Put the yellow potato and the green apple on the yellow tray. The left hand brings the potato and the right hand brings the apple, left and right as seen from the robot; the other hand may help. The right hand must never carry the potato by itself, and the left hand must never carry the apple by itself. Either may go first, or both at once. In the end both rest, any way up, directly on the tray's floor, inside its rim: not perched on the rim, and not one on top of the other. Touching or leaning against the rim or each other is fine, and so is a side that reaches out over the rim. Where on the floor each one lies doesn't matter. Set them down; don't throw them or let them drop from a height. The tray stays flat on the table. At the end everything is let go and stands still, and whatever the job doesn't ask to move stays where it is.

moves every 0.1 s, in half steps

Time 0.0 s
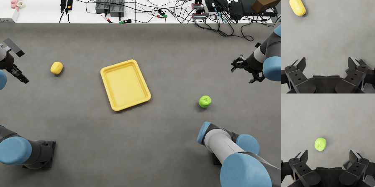C567 R626679349501600498576498435085 L363679347498600499575501434085

R491508498 L500506516500498500500
R485516495 L500512533500494500500
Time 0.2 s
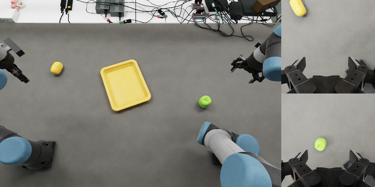C567 R625680349501600498576498435085 L363680349498600499575501434085

R471534490 L498524562500490500500
R464546486 L498534579500486500500
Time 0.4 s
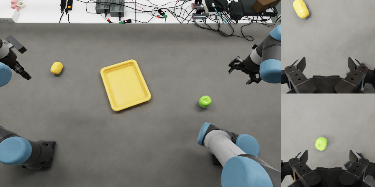C567 R623683349501600498576498435085 L363682355498600499577501437085

R453568484 L496552604500482500500
R451580483 L497566616500478498500
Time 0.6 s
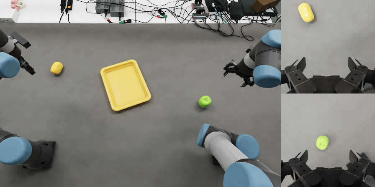C567 R619689348502600498576498435085 L363686364498600499581501441085

R453592484 L496580622500476498500
R457594484500500502500 L497586618500476498500
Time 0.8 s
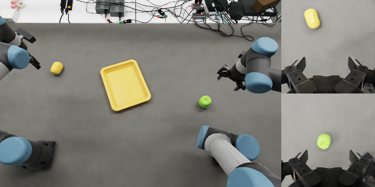C567 R614697346501600499576498435085 L362694376499600499585501448085

R464596486 L497594610500478500500
R466598486 L496600606500478500500
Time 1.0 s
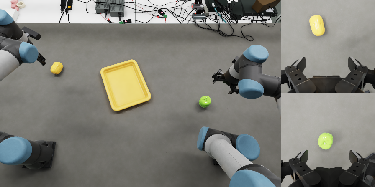C567 R611705345501600499576499434085 L362702386499600499589501454085

R471600489 L496610596500478500500
R472602488 L497618589500476498500
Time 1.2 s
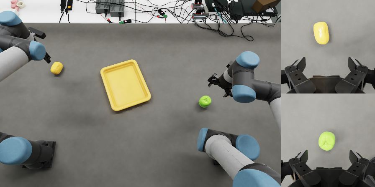C567 R609714345501600499576499434085 L362712395499600500592501460085

R479594491 L498616570500478498500
R484586492 L497608558500480500500
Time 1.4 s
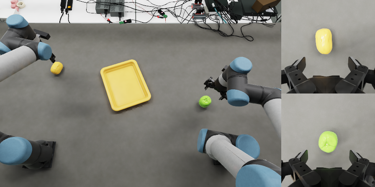C567 R607722344501600499576499434085 L362722401500600500594500466085

R488568493500500502500 L498590535500484500500
R492558494 L498576525500488500500
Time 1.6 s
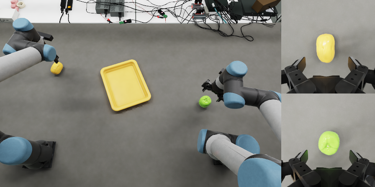C567 R606728344501600500576499434085 L362730405500600500596500471085

R494538493 L498552511498492500500
R497528495 L497538505498494500500
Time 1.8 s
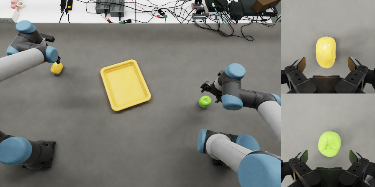C567 R606731344500600500576500434085 L362734406500600500596500473085

R497514495 L498520499
R497510495 L499512496
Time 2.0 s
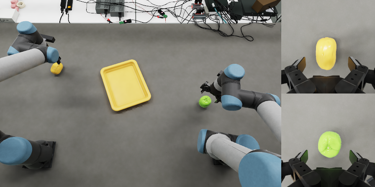C567 R606732344500600500575500434085 L362735407500600500597500474085

R497506495 L499506494
R499504494 L499506494
R499504496 L499506494
R499504496 L499506496
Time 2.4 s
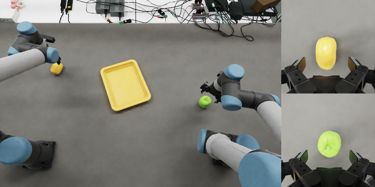C567 R606732344500600500576500434085 L362736406500600500597500474085

R499504496 L499504496
R500502498
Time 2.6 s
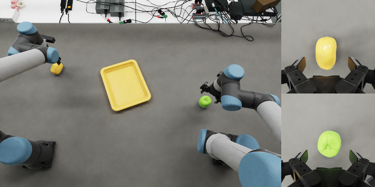C567 R606732343500600500576500434085 L362736406500600500597500474085

hold
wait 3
R500516500 L498516499500502500500
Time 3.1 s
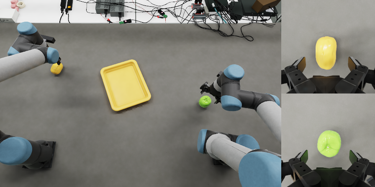C567 R606733343500600500576500434085 L362736406500600500597500474085

R502534500 L497530497
R502548500 L497544495500504500500
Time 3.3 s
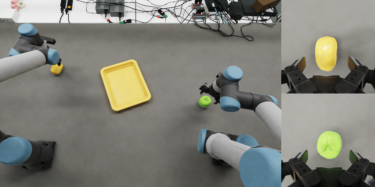C567 R606736343500600500576500434085 L361739406500600500596500473085

R502550500 L497546497500504500500
R500546500 L498542499500506500500
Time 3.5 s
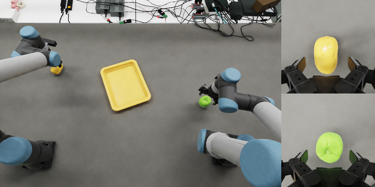C567 R606740343500600500576500435085 L361743405500600500596500472085

R500540498 L498536500
R500534498 L498532499
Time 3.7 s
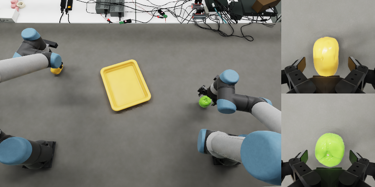C567 R606744344500600500576500434085 L361746405500600500596500471085

R500534498 L498532499
R500532498 L500530498
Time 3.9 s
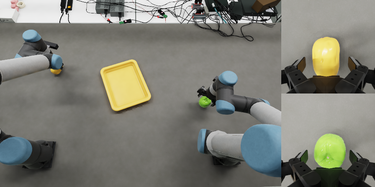C567 R606747344500600500576500434085 L361749405500600500596500471085

R500532498 L500528500
R500526498 L500524500
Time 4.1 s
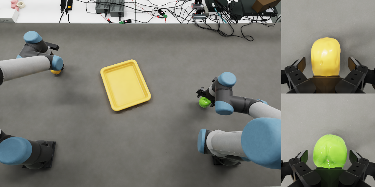C567 R606749344500600500576500434085 L361751405500600500596500471085

R500524498 L500522500
R500516498 L500516500
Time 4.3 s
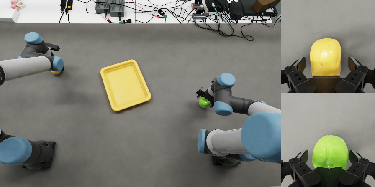C567 R606751344500600500576500435085 L361753405500600500596500471085

R499512496 L500512500
R500506498498500500460 L500506500500500500460
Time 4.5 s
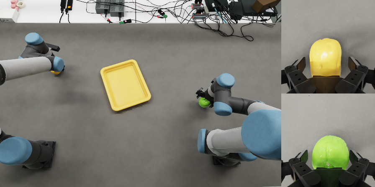C567 R606752344500600500576500435084 L361754405500600500596500471085

R500504498498500500460 L500504500500500500460
R500502498500500500460 L500502500500500500460
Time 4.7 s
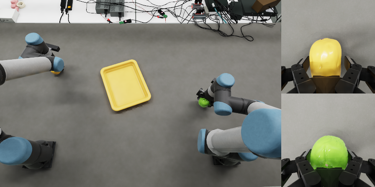C567 R606752344500600499576500435066 L361754405500600500596500471063

R500502498500500500460 L500502500500502500460
R501502498500500500460 L500502500500502500460
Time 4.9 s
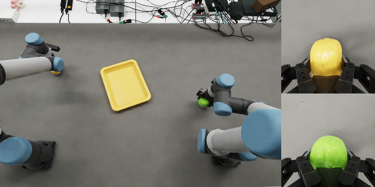C567 R606752343500600500576500435063 L361754405500600500596500471052

R501502498498500500460 L500502500500500500460
R500502498500500500460 L500502500500500500460
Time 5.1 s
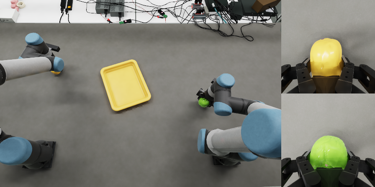C567 R606752344500600500576500435063 L361754405500600500596500471051

L500502500500500500460
hold
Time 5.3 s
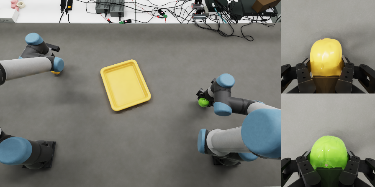C567 R606752344500600500576500435063 L361754405500600500596500470051

hold
hold
R500492498 L500492500
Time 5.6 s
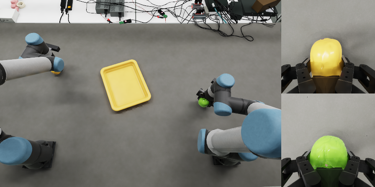C567 R606752343500600500576500435063 L361754405500600500596500470051

R500482498 L500482500
R494460501 L505460497
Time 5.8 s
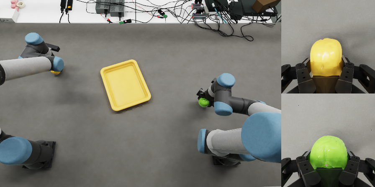C567 R606750343500600499576500435062 L361753404500600499596500470051

R487444507 L512440497
R463424519 L535420492
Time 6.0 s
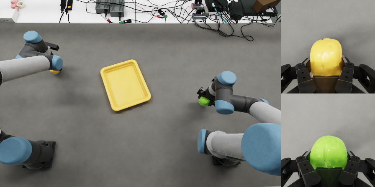C567 R604745344500600499576499435062 L362748403500600499596500471051

R443416528 L554410485
R410422544 L588414471
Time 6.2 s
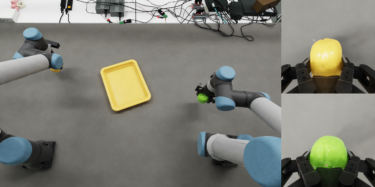C567 R598738346500600499576500434062 L368741401500600499596500471051

R389432553 L606422460
R370450560 L624440452
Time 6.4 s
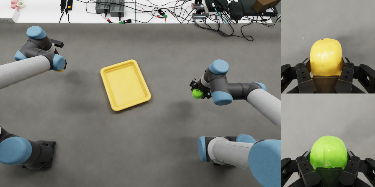C567 R588732351500600499576500434062 L378735397500600499596500471051

R368460558 L628452449
R366474559 L631466446
